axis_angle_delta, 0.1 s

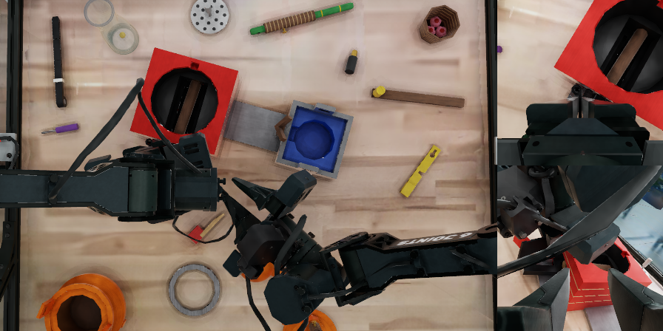R -14 32 139, 66 71 -25, 74 -53 41, 28. L 53 168 62, 35 8 -93, 24 -97 1, 4. Camera -4 4 865, 4 1 -100, -1 -100 -1

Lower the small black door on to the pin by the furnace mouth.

right position: 0.0 0.0 0.0; gripper: 2.7
left position: 0.0 0.1 -1.1; rotation: -0.90 -0.43 -0.04 0.1; gripper: 0.0
